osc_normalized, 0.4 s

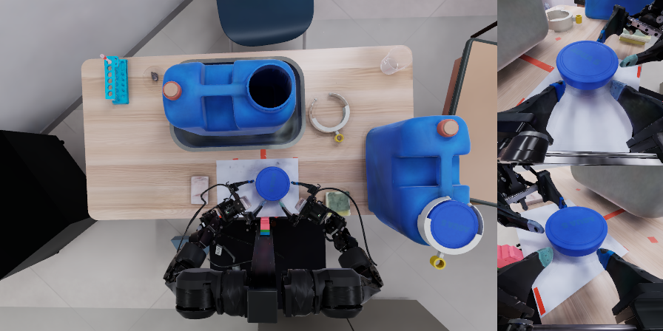R 177 -77 45, 51 77 -39, 84 -55 2, 74. L 183 21 44, 44 -82 -37, -88 -47 -2, 75. Camera 304 0 1214, -2 5 -100, -3 -100 -4

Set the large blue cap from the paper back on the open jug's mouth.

[0.106, 0.112, 0.532, -0.011, -0.095, -0.014, -0.56, 0.111, 0.111, 0.527, -0.027, -0.076, -0.020, -0.57]
